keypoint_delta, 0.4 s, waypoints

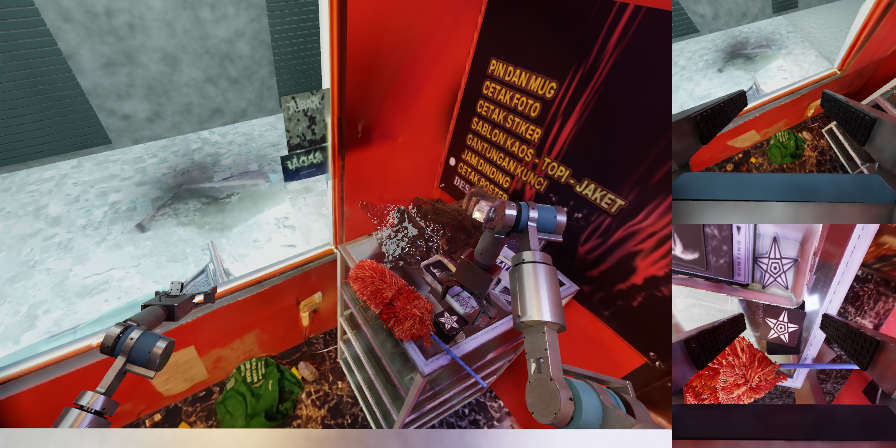R 323 774 447, 1 100 1, 66 0 -75, 92. L -402 784 530, -2 66 75, 100 2 0, 92. Base. Camera 1038, 0 70 71, 100 1 0

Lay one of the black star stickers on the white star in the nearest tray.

R498529498 L500500500500500500500500500
